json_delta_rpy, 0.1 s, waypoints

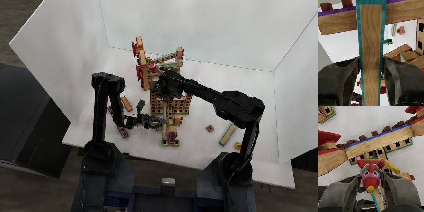R 315 27 184, 15 -1 -99, -26 -96 -3, 33. L 204 28 140, 5 -100 -2, 18 3 -98, 31. Camera -197 31 996, 50 3 -87, 7 -100 1

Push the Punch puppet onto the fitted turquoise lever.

{"right": {"position": {"x": 0.3, "y": 19.7, "z": 14.1}, "rotation": {"roll": 1.8, "pitch": -1.4, "yaw": 1.9}, "grip": 0.00}, "left": {"position": {"x": 1.3, "y": 1.9, "z": 4.1}, "rotation": {"roll": -0.7, "pitch": 0.3, "yaw": 0.0}, "grip": 0.00}}
